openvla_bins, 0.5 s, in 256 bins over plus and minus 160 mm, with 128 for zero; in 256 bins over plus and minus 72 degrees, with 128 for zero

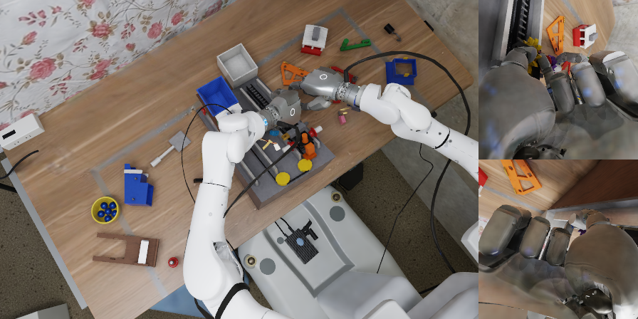R 169 -173 1160, -30 25 92, 46 88 -9, 11, tips -56 -151 233, -56 -173 235, -29 -143 139, -8 -143 134, 11 -149 126. L 109 -147 1134, -24 -37 89, 86 -51 2, 4, tips -57 160 215, -58 173 218, -33 153 124, -12 156 120, 8 161 112. Camera 1205, 0 -24 -97

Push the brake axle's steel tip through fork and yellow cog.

131 122 128 128 129 129 69 125 133 130 128 127 128 128 128 128 128 128 128 128 128 128 126 127 126 128 127 128 50 125 123 130 127 132 129 128 128 128 128 128 128 128 128 128
